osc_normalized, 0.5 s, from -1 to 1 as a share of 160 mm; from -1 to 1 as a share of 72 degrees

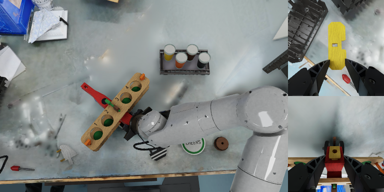R 357 55 100, 32 39 -86, -76 65 0, 40. L 236 605 61, 13 13 -98, 66 -75 -1, 50. Camera 120 6 1026, 34 -2 -94, -5 -100 0

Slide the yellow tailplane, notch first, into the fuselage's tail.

[0.000, 0.000, 0.000, 0.000, 0.000, 0.000, 1.00, -0.162, -0.333, 0.592, -0.079, 0.118, -0.042, 0.85]
